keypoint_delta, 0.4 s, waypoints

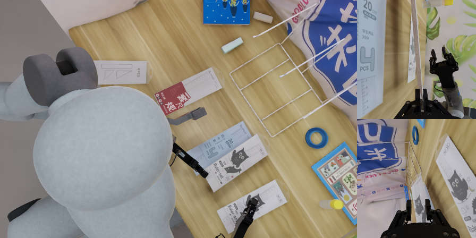R 214 1146 -64, 48 28 83, -13 96 -24, 25. L 76 1162 27, 73 29 -61, 22 -96 -19, 4. Camera 1235, 0 99 16, 100 0 0

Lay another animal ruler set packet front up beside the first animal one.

R500500500501496501499504499 L509507478488509489490500488
